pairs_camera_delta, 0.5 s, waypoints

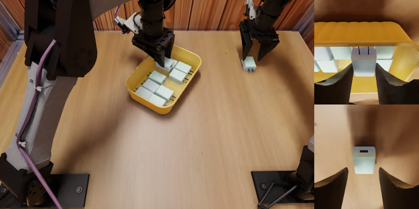R 322 -166 642, -1 50 87, 100 1 1, 50. L 20 -143 600, 2 49 87, 53 -74 41, 35. Camera 504, 1 -51 -86

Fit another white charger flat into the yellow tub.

R: position x=+1 y=+11 z=+14 rotation rx=-0.8 ry=-0.2 rz=+0.6 grip=+1 | L: position x=-5 y=+11 z=+22 rotation rx=-0.9 ry=-3.2 rz=+0.8 grip=-13
